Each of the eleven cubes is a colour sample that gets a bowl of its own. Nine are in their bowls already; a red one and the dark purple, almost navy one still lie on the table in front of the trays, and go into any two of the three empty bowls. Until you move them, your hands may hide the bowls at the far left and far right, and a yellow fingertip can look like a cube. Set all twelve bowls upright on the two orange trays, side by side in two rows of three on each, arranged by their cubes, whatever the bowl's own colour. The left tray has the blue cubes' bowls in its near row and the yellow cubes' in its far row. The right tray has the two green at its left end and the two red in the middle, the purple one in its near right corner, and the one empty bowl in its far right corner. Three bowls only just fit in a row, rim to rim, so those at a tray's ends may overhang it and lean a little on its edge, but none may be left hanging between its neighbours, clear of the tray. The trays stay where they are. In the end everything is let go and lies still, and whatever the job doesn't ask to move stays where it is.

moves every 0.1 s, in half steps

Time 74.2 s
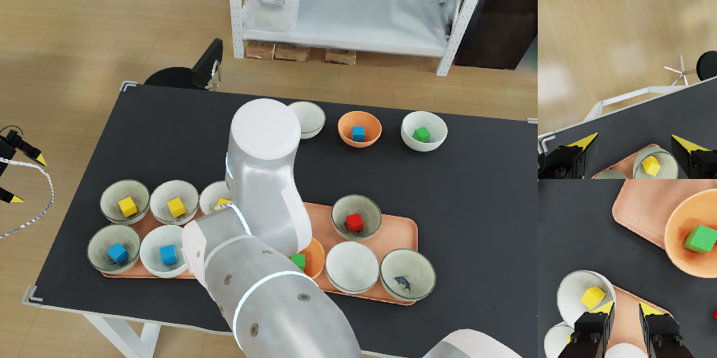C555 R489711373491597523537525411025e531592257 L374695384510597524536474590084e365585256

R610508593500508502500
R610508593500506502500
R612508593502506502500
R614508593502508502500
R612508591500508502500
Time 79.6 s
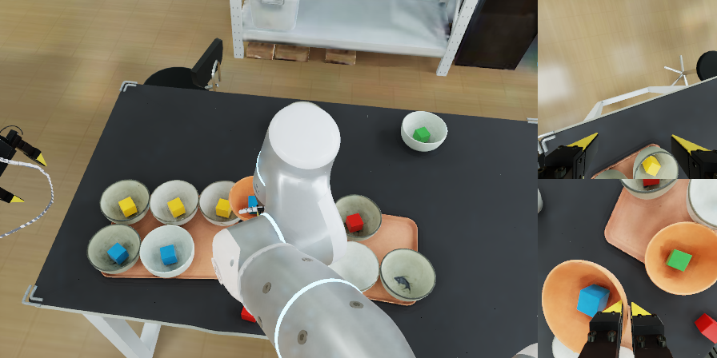C555 R495705365489596526534528410005e539585250 L374695384510597524536474590084e365585256

R402512391500492498496
R418530407500494498496
R432542424502494498496
R464550450
R482548470
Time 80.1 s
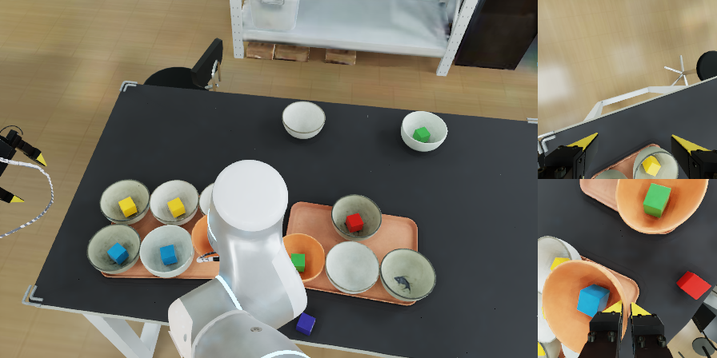C555 R479713348488596526537529412005e530586240 L374695384510597524536474590084e365585256

R497528488
R501514494
R502504498
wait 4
R500514500
R498530500
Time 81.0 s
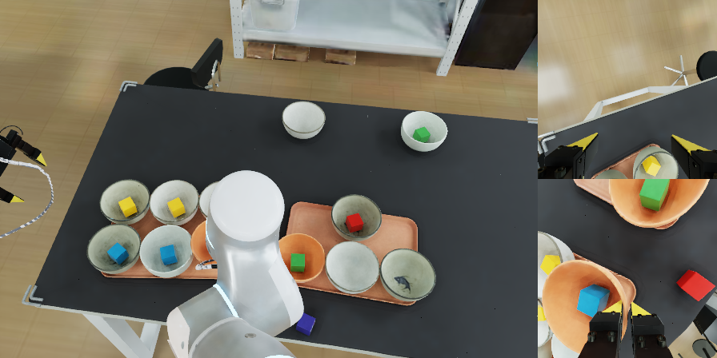C555 R478717347488596526538529412005e528588241 L374695384510597524536474590084e365585256

R500544498500500500496
R501548496502500500496
R503538496
R503530494
R500514498500498500521
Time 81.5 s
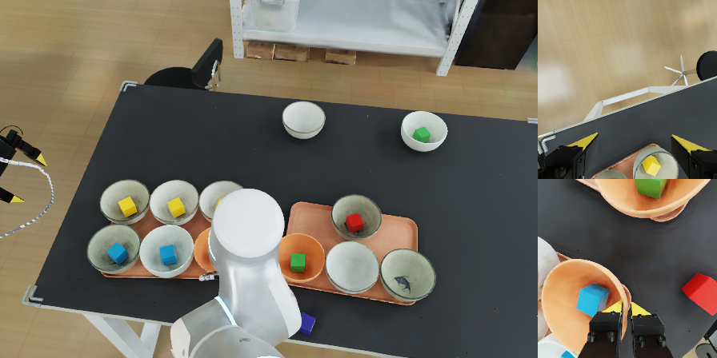C555 R478725347488595528537530412007e524591244 L374695384510597524536474590084e365585256

R498506498500498500521
R500502498500500500514
hold
hold
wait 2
R501482496
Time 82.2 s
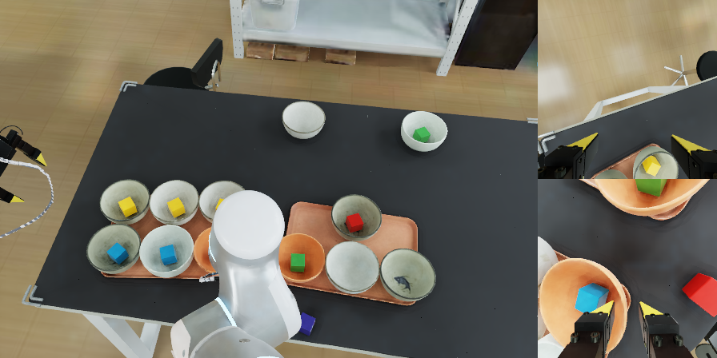C555 R478725347488595527538530412024e525591244 L374695384510597524536474590084e365585256

R505464489
R511434491
R517418490
R549426518
R576444543
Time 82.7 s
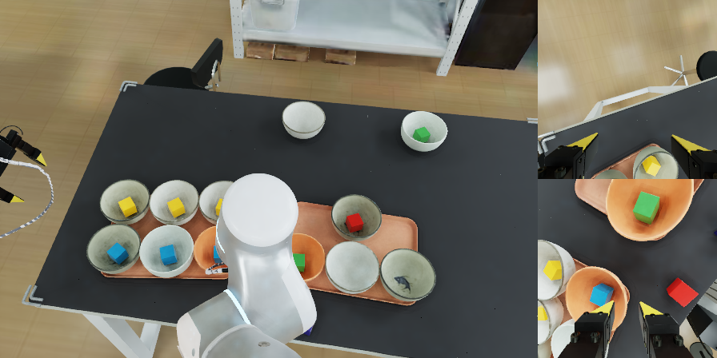C555 R485712346488595528540530413024e532584239 L374695384510597524536474590084e365585256

R607472567
R621492582496504502500
R628502587496506502500
R626504591496508502500
R622504590498506502500
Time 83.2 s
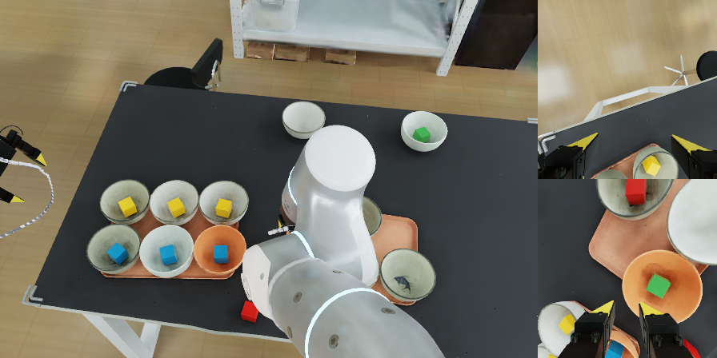C555 R512711365489596526540529413024e546582252 L374695384510597524536474590084e365585256

R622502592
R624504591498506502500
R624502591496506500500
R624502593498506500500
R625500595500506502500
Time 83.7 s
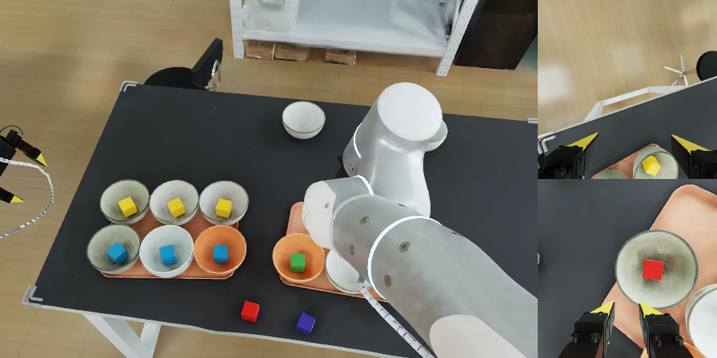C555 R540712385490596525540527412024e560586268 L374695384510597524536474590084e365585256

R626504591e577528567
R628504593
R628504591498504502500
R628504591
R627502595
